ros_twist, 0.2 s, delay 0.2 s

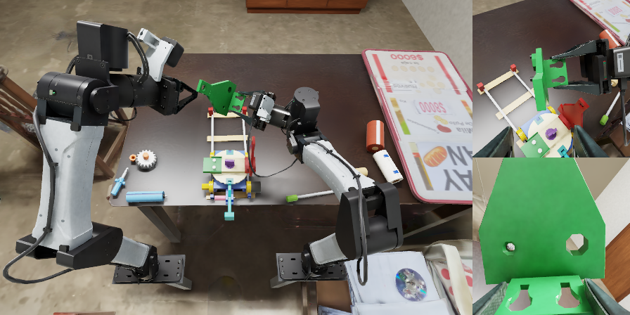R 387 -28 324, 42 91 -1, 73 -33 60, 52. L 309 97 448, 58 -60 -55, -63 -76 16, 42. Camera -98 -2 843, 51 -2 -86, -2 -100 2

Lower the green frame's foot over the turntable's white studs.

right_twist: {linear: {x: -0.001, y: 0.001, z: 0.002}, angular: {x: 0.00, y: 0.00, z: 0.00}}
right_gripper: {position: 0.011}
left_twist: {linear: {x: 0.017, y: -0.011, z: -0.015}, angular: {x: 0.03, y: 0.01, z: -0.01}}
left_gripper: {position: 0.042}
